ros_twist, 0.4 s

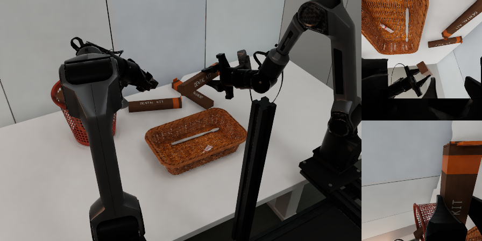R 409 -158 181, 87 34 -35, -34 -9 -94, 35. L 400 56 241, 25 -72 -64, 97 22 12, 49. Camera -431 415 829, 67 -38 -63, -49 -87 0

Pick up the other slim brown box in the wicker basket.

right_twist: {linear: {x: 0.000, y: 0.000, z: 0.000}, angular: {x: 0.00, y: 0.00, z: 0.00}}
right_gripper: {position: 0.030}
left_twist: {linear: {x: -0.027, y: -0.062, z: -0.010}, angular: {x: -0.32, y: 0.44, z: 0.22}}
left_gripper: {position: 0.051}
